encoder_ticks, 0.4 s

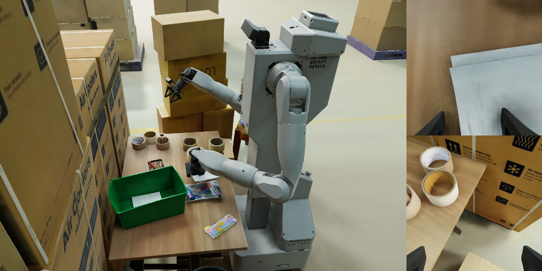R joints 1 -17 -33 105 28 -41 76, 526 -485 221, 70 31 -65, 41 -91 0, 79. L joints 4 30 -37 -105 -34 39 69, 407 52 17, 3 -38 -92, -100 -7 -1, 49. Camera 502 1334 1161, -9 -82 -56, -99 11 0
2059,1857,1671,3244,2362,1578,2914,79,2098,2392,1629,854,1663,2494,2833,49

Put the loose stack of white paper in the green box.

2059,1857,1671,3244,2362,1578,2914,80,2099,2392,1627,855,1661,2496,2839,8
